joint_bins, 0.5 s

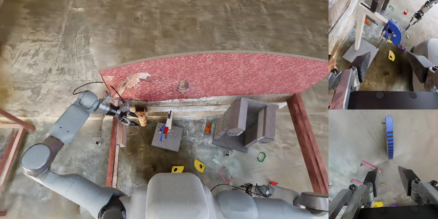R joints -7 -3 -104 90 -159 -13 11, 77 -500 93, 10 25 -96, -93 37 0, 35. L joints 126 30 -77 -85 -75 20 71, 448 180 498, -13 -75 -64, -91 -17 39, 64. Camera 53 30 1549, 40 -1 -91, -1 -100 0

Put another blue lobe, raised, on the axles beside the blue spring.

125 133 124 119 125 119 122 91 125 129 133 128 125 126 127 163
